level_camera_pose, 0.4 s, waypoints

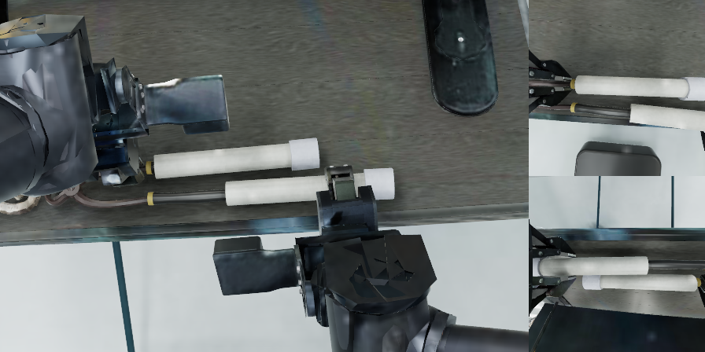R 81 874 356, -2 68 74, -9 -73 67, 26. L -149 884 384, 9 99 8, 10 7 -99, 9. Camera 925, 0 92 39, 100 0 0
R520719339498568574491427567026 L463721346509599508510507401009

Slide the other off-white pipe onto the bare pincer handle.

R517719339499568574491427567000 L463721346509599508510507401000
